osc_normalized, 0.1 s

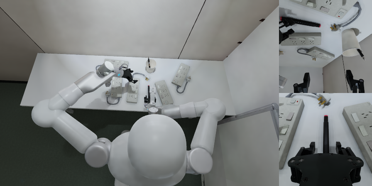R 415 -3 48, 70 9 -71, 12 -99 -1, 44. L 487 128 243, 30 -55 -78, 88 48 0, 71. Camera 42 57 1132, 35 2 -94, 10 -99 2

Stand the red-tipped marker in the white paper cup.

[0.011, 0.001, -0.012, -0.001, -0.006, 0.003, -0.19, 0.000, 0.000, 0.000, 0.000, 0.000, 0.000, -1.00]
